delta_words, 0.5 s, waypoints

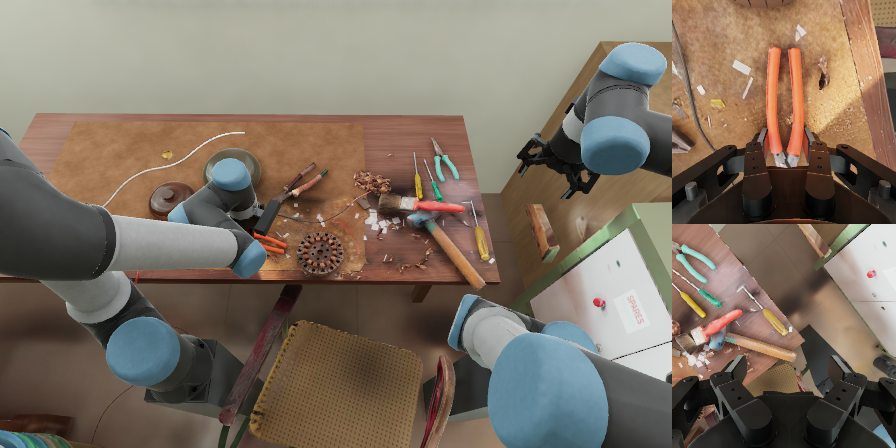R 437 646 474, 1 100 -1, 77 -2 -64, 85. L -225 941 504, 0 100 0, -35 0 -94, 35. Camera 960, 0 86 50, 100 0 0

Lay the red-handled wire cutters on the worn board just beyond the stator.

R right 0 L right 5 up 41 away 2 ccw 3 close 35
